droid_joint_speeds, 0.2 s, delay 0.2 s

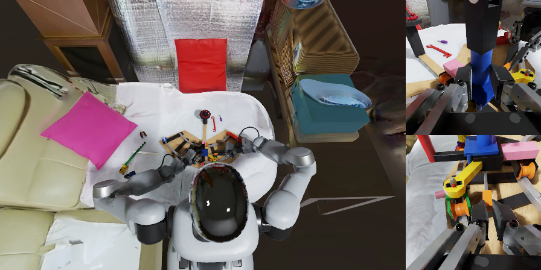R joints -1 52 -82 56 61 25 -46, 472 -69 86, 3 86 -52, 99 -7 -7, 11. L joints 26 -42 59 -90 -49 -22 -5, 478 29 141, 62 -73 -28, -76 -65 3, 24. Camera -80 34 1396, 47 -1 -88, -2 -100 -1

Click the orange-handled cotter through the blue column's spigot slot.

[0.00, 0.03, 0.00, 0.00, 0.00, -0.01, 0.02, 1.00, 0.00, 0.00, 0.00, 0.00, 0.00, 0.00, 0.00, 1.00]
